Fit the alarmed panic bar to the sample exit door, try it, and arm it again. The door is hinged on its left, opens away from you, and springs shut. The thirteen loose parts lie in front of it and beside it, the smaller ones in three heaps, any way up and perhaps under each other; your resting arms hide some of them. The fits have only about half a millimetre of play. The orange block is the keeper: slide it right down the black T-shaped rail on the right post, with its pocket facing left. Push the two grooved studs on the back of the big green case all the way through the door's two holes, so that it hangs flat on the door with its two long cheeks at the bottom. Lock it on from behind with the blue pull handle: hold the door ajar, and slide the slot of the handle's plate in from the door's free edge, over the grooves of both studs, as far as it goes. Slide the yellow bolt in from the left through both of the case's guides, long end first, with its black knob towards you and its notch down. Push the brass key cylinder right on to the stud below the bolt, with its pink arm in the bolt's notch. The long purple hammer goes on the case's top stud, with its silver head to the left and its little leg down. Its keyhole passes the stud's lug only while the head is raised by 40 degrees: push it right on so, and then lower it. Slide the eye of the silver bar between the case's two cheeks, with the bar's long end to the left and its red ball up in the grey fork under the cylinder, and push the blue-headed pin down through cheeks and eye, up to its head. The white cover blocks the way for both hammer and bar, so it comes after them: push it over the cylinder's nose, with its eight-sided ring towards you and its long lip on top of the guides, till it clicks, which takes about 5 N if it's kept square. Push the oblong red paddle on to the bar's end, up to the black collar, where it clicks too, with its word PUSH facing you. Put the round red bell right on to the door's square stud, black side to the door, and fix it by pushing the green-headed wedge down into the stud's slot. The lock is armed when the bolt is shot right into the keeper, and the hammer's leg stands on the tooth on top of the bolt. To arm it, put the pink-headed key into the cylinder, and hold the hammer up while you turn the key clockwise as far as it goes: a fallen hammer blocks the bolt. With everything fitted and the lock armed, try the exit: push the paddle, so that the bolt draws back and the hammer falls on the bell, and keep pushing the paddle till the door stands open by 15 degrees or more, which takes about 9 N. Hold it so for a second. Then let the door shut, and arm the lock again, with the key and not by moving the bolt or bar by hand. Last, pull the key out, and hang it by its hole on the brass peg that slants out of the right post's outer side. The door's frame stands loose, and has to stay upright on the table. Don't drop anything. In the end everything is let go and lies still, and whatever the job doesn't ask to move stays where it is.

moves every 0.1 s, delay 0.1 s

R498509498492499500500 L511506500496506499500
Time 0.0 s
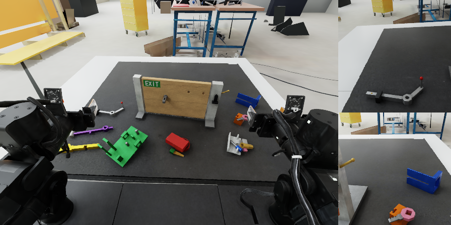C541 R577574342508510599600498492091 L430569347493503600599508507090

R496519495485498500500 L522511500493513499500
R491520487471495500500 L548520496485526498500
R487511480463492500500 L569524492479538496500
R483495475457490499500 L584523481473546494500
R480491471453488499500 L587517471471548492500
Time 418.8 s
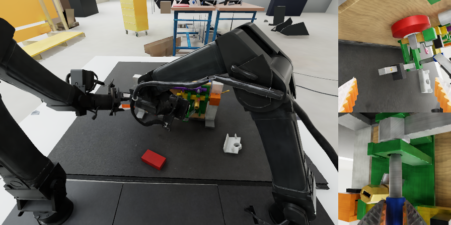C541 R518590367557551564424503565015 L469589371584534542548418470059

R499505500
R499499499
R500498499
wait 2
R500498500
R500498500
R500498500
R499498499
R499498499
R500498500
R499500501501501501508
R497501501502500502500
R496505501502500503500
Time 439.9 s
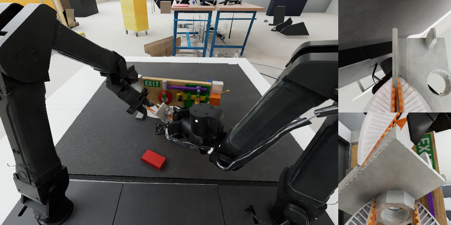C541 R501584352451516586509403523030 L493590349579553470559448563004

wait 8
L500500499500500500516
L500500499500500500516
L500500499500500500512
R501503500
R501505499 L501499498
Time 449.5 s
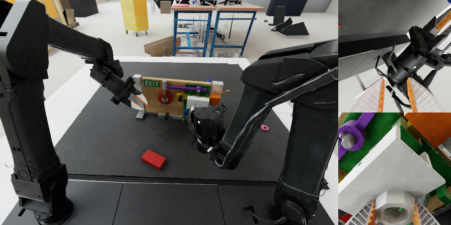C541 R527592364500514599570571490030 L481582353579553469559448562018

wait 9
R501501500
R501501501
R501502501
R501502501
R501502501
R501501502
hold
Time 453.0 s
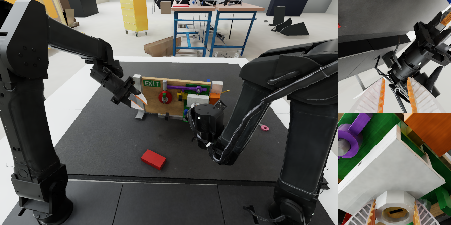C541 R527593368499515599570570490030 L481582353579553469559448562018

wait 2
R500499503500501500490
R500498505501500501490
R501497508501501501490
R503496510
R504495510502502501490
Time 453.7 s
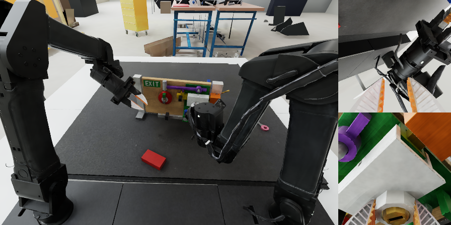C541 R528593369500515599570570490030 L481582353579553469559448562018

R505494512503503502490
R507493512503504502490
R508492511503504502490
R508492508503504502490
R508492509503504502490
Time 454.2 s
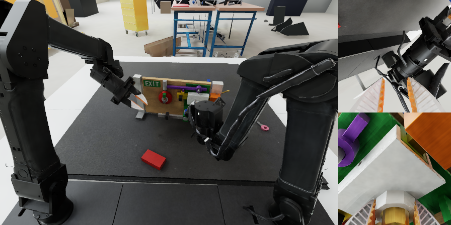C541 R528593371500515599570570489030 L481582353579553469559448562018

R507492508503504502490
R505493507503503502490
R503495505502502502490
R502496504502501501490
R500497502501500501490
R499498501
R499498501
R498499500501499501490
hold
hold
R499499500
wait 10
R500502500498500500490
R502506501495500499490
R503504502494500500490
R505502504493501501490
R506497506496502502490
R508492509499503503490
R509490510501504503490
R510488512502505504490
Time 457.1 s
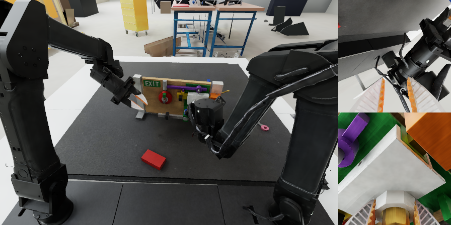C541 R528592371499518598570570488030 L481582353579553469559448562018

R510488512502505504490
R510488512502505504490
R509489511501504503490
R507490510501504503490
R505492508500503502490
R503494507500502502490
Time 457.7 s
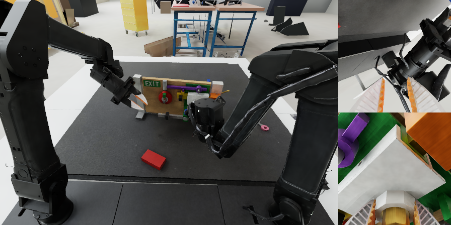C541 R528592371499518598570570488030 L481582353579553469559448562018

R502496505499501502490
R501497504499500501490
R500498503
R500498503
R501498503
R501498503
R500498503
R500498503
R500498503
R500498503
R500498503
R500498503
R500498503
R500498503
R500498503
R500498503
R500498503
R500498502499500500516
R500498502500500500516
R500498501500500500512
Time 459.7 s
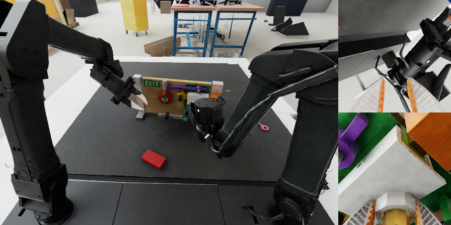C541 R528593371499520598571570487044 L481582353579553469559448562018

R499496501
R499496501
R499496501
R499496501
R499496501
R500496501
R500496500
R500496500
R500497500
R500497500
R500497500
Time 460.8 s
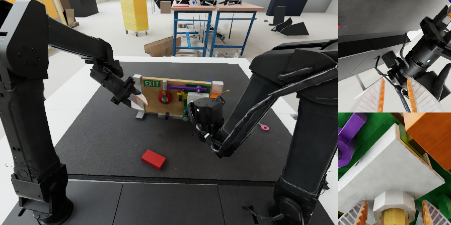C541 R528593372499520598571570487044 L481582353579553470559448562018

R500497500
R500497500
R501497500
R501498500
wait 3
R503499496500502500500 L496503503507502503500
R504500491500503500500 L492507506513504506500
R505502480498503498500 L482508510527507512500
R506507469496502496500 L471507513539510517500
R502521460489496488500 L461500515549511523500
R495533455482488481500 L455493519555511526500
R487548452473477471500 L451489523555510529500
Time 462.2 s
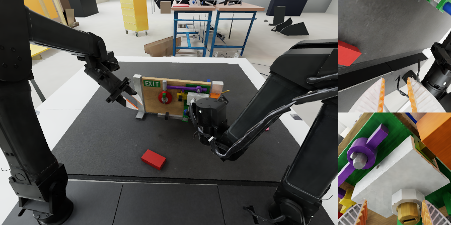C541 R526587364496518598571570490044 L473582356568573488571439534018

R484563449466468461500 L448487526554508532500
R480567446462460456500 L444482529553504534500
R479568442460456454500 L441476529553502536500
R476558442462455456500 L438467528552498537500
R475548443463455459500 L437459527551495538500
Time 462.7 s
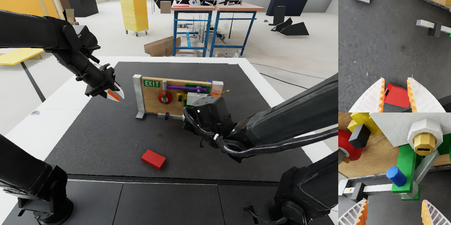C541 R518594353474546585591542505044 L457576360544585527589454500018

R478545442464455459500 L440456521547492536500
R483542441464456459500 L442454516543490534500
R486543439464456459500 L450459511535490528500
R490545438463456457500 L458463508529490523500
R494543437463457456500 L471473507521492516500
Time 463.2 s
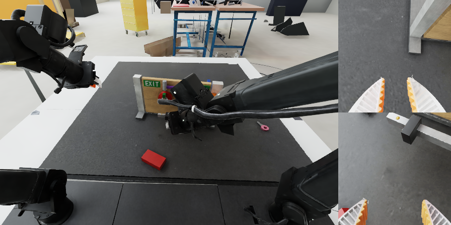C541 R503596343464578551589514543044 L440564362515574566599489490018

R496538439464458457500 L480482505515494511500
R496533443466461459500 L485485506511495507500
R497530447468463461500 L487486507510495506500
R498528454473470467500 L488485507510495505500
R499526460478476472500 L489486507510495505500
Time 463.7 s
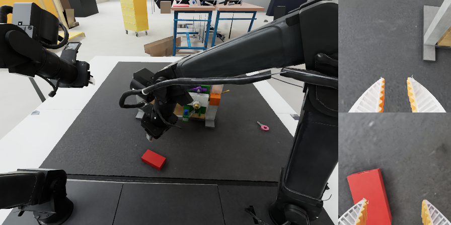C541 R488600335481597515563500578044 L437562361509570571600496491018

R504525467483484479500 L489485507510495505500
R505523474487490484500 L489486507510495505500
R512522476489494486500 L491486507509496504500
R516521476489497487500 L494490507507497503500
R518521475489497487500 L496494505504498502500
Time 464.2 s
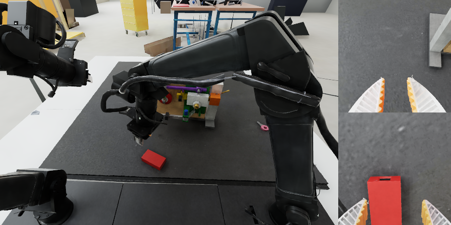C541 R481601334487599508550500586044 L435559362505566575600500494018

R519522475489498487500 L498497503
R518521475489498487500
R518521476490498487500
R517519478491498488500
R515511484493499491500 L502501499
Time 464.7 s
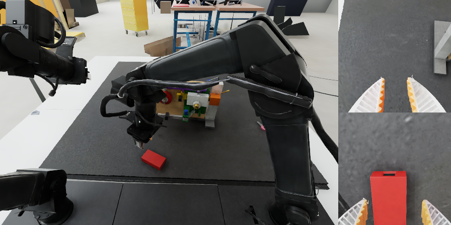C541 R482604331492600503549501587044 L434558363502563577600501496018

R513505490495500494500
R510502494497500496500
R507501497
R504501499
R503501500
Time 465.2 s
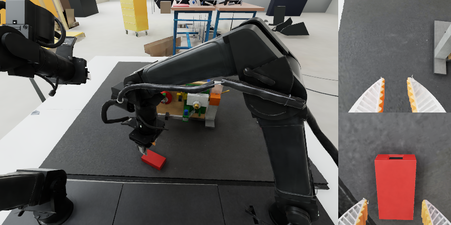C541 R485606327498600498548502588044 L434558363502563577600501496018

hold
hold
hold
R499505502501500501522
R497508502502500502522
R497515502502500502512
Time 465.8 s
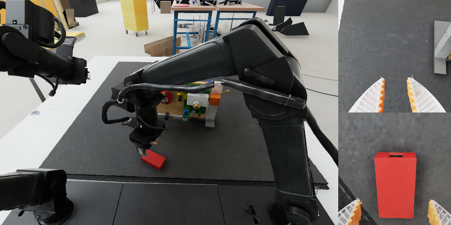C541 R485607327499600498548503588065 L434558363502563577600501496018

R495520503502500502500
R494522505502501503500
R493523505502501503500
R494523504502501502500
R493521504502500503500
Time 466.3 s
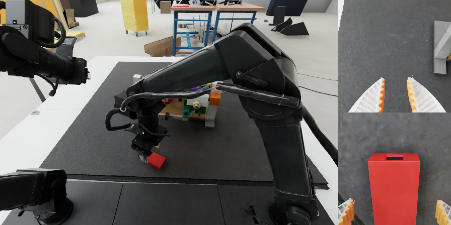C541 R486613327500600497548503588066 L434558363502563577600501496018

R495519504502501502500
R496517503
R497514502502501501500
R498511502
R497508502
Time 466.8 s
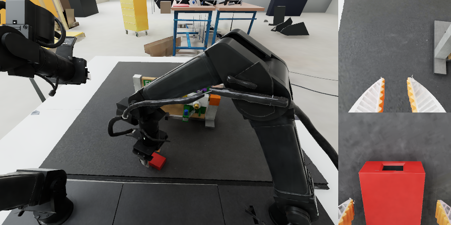C541 R487618326500600497548503588066 L434558363502563577600501496018

R497506502
R496505503
R496505503
R496504503
R496504503
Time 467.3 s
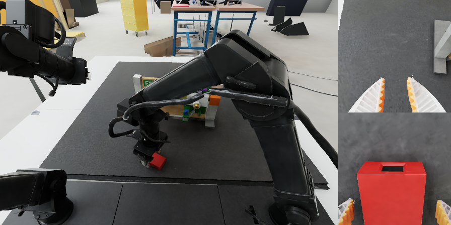C541 R487619326500600497548503588066 L434558363502564577600501496018

R497504502
R498503501
R499502500
hold
hold
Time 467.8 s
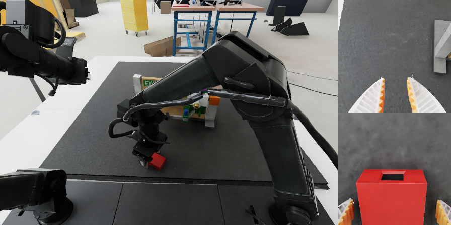C541 R486620327499600498548502588066 L434558363502564577600501496018

hold
hold
R502500501500500499460
R501500501500500499460
R501500501500500499479
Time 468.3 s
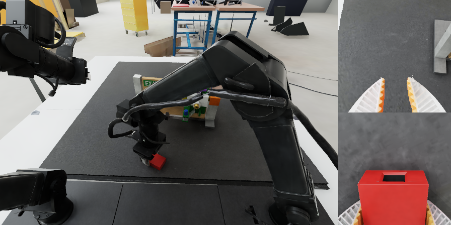C541 R485620327499600498549502587044 L434558363502564577600501496018

R501500501500499499485
R501500500500499499485
R501500500500500499485
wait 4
R505496499499500498490 L500500501500500500525
R508492497498500496490 L500500501500500500525
R509482496497500496490 L500500501500500500513
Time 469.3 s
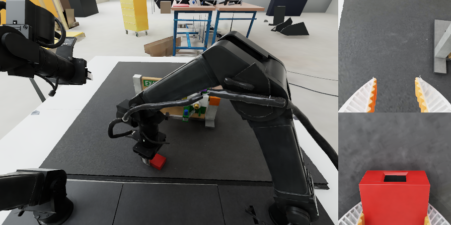C541 R486620327499600498549502587042 L434558363502564577600501496036

R509471495497501497490
R501465499498507501490
R495460502498512505490
R490460508497527509490
R488460510495539513490
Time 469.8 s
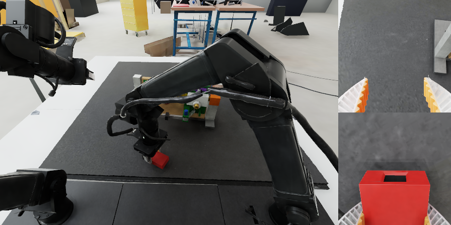C541 R488616326505600495553501585042 L434558363502564577600501496043

R489459515493550515490
R490456517491556516490
R489454518489558516490
R487452518488559517490 L499499501501499499500
R488451518486558516490 L501498502502496496500
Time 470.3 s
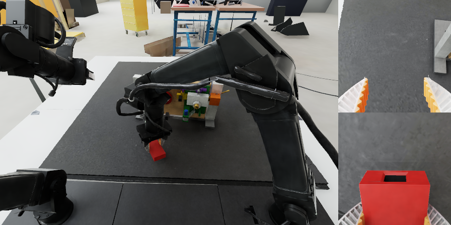C541 R488610333492599488594512533042 L434558363502564577600501496043

R489450518485558516490 L503497503504493493500
R489448519484557516490 L518498500507488482500
R491447518483557516490 L531500496510483474500
R491445519482556516490 L547503486512481462500
R492444520481555516490 L553503481513479454500
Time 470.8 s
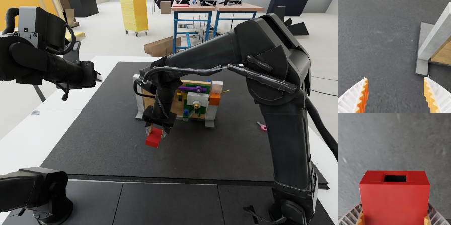C541 R488603339476596484593518468042 L442561361508562578599485502043

R493444521482552516490 L554505472511480447500
R495444521482548516490 L553506468508481443500
R495447518486540515490 L545508465503484446500
R494449517489532515490 L538508465500487449500
R494454512495521514490 L525507472498490460500
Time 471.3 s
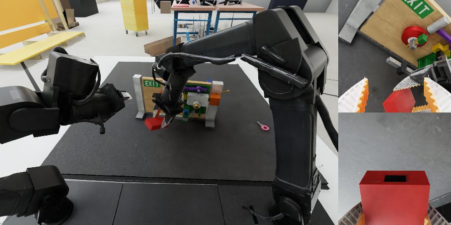C541 R490595347461591484557510418042 L468569344533548581576435508043

R493458509499512513490 L518507477497493469500
R492462506502506512490 L508503487499495480500
R492464505503503512490 L503502493500497489500
R492465505504502512490 L500500499501497494500
R492465505504501512490 L498497502502497496500
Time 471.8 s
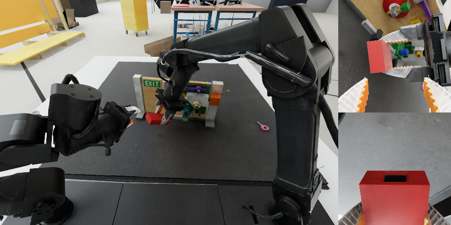C541 R491592349458589484545506411042 L476574334545541579554417512043

R492465504505501511490 L498497503502496497500
R491465504505501511490 L498497503502497498500
R492468504505501510490 L498498503502497498500
R493477504504500508490 L497498503502497499500
R496489503502500505490 L498499502502497499500
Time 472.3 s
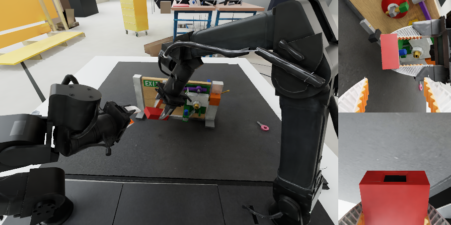C541 R490585349451586487544511411042 L476573334545540580553416512043

R497499502 L498499501
R499503501
R499503501
R500504500
R500504500
